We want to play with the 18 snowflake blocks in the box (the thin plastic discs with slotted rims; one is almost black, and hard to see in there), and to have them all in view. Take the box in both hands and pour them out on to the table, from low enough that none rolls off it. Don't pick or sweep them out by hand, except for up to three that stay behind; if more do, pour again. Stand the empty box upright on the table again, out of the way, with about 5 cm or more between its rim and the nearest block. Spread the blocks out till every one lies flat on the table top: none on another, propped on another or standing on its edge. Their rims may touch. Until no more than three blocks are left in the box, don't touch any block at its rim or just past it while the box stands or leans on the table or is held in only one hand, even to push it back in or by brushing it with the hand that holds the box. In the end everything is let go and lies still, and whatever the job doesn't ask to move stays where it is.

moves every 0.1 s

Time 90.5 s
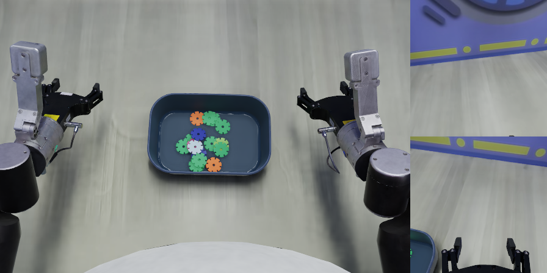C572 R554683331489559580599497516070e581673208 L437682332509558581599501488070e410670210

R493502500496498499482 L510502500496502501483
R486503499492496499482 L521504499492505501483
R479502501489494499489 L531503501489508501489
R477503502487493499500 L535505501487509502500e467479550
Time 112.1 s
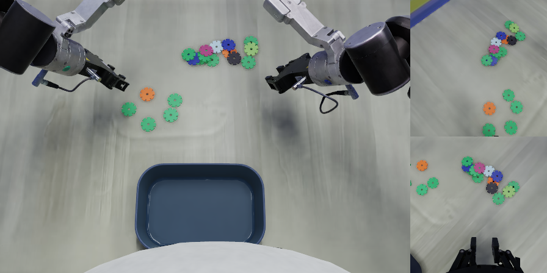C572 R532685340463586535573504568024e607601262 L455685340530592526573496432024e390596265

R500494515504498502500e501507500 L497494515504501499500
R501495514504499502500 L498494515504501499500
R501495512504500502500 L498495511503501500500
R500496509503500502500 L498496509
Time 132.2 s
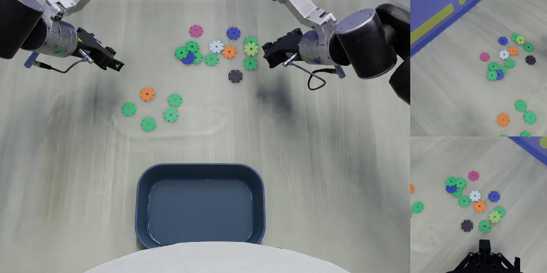C572 R527686355461580545574499567000e603615266 L453681348532589532570500429000e389603265

R479523518499504500500
R480523517500504500500
R480524518500505501500
R481525516500505501500 Le502493501
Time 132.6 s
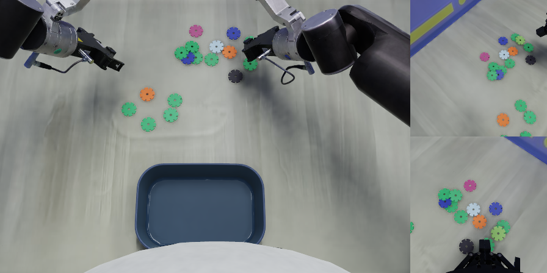C572 R520696363463580547579500562000e592621273 L453681348532589532570500429000e389603265

R483527516500506500500 Le502492501
R483529516500507500500
R483528514500506501500e472524506
R487531510500508501500e475527502
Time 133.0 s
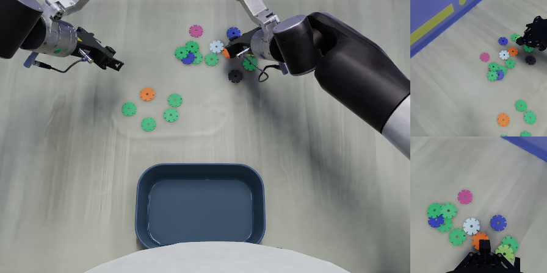C572 R514706370468579552584499554000e582628276 L453681348532589532570500429000e389601265

R491536507500511501500
R493526502500507501500
R496518499
R501515500
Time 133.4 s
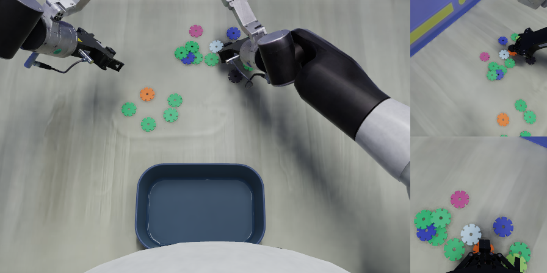C572 R511715372471579555589500547000e576635276 L453681348532589532570500429000e389601265

R501512497
R502509494
R504508489
R505508485 Le502494501
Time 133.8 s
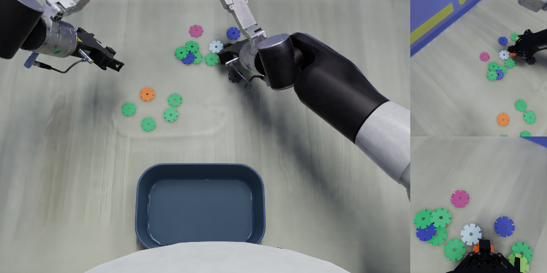C572 R511715371471578556588500547000e577635276 L453681348532589532570500429000e390601266

R506509483 L510504505500499499500e507499507
R507509484 L519509510501498499500
R507499486 L527515511502497498500
R506490488 L529518512502496498500
